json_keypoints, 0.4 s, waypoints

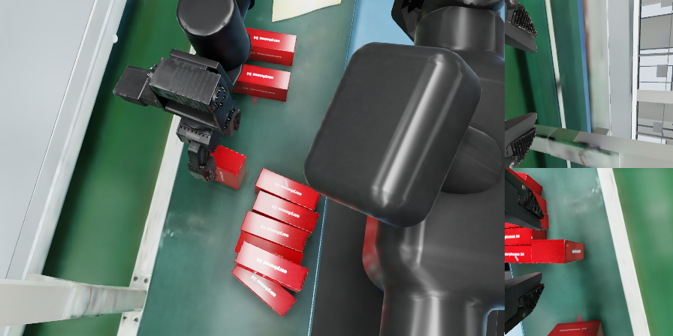R 286 -72 158, -12 2 -99, -21 -98 0, 61. L 374 339 279, 93 -24 -27, -25 -97 2, 82. Camera 183 174 994, 5 -26 -96, -98 -19 0
{"right": {"points": [300.3, -75.0, 276.7, 294.7, -32.6, 157.5, 277.5, -111.7, 157.6]}, "left": {"points": [261.7, 368.3, 311.3, 360.9, 289.6, 280.0, 386.2, 388.8, 278.0]}}

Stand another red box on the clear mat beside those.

{"right": {"points": [301.0, -76.8, 232.7, 298.2, -33.7, 113.5, 280.1, -113.8, 113.2]}}
